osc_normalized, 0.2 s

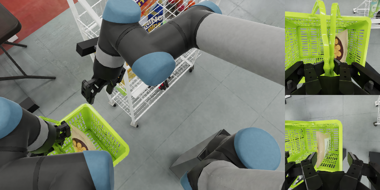R 415 -71 1046, 1 43 -90, -3 -90 -43, 65. L 388 112 1036, 0 0 -100, 0 -100 0, 0. Camera 152 1 1652, 26 -25 -93, -70 -71 -1

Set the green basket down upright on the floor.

[-0.075, -0.166, 0.301, 0.000, 0.000, 0.000, -0.52, 0.000, 0.000, 0.000, 0.000, 0.000, 0.000, 1.00]
